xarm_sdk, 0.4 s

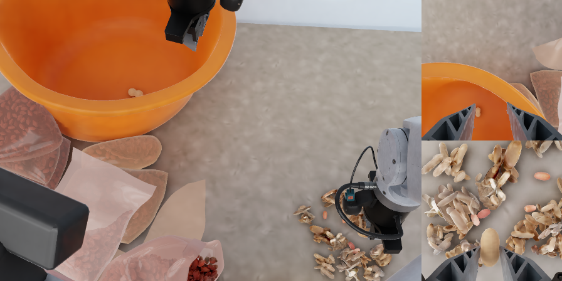R 428 -287 52, 0 0 -100, 92 40 0, 16. L 487 80 324, 14 2 -99, -99 -8 -14, 28. Camera 1 -166 856, 51 23 -83, 41 -91 0
right.set_servo_cartesian([427.9, -286.8, 51.7, 180.0, 0.2, 113.6])
right.set_gripper_position(164)
left.set_servo_cartesian([486.9, 80.2, 323.5, -171.9, 0.3, -85.3])
left.set_gripper_position(292)

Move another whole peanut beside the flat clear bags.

right.set_servo_cartesian([453.9, -197.9, 47.8, 179.5, 2.3, 114.2])
right.set_gripper_position(107)
left.set_servo_cartesian([486.8, 80.4, 323.3, -171.9, 0.4, -85.3])
left.set_gripper_position(296)
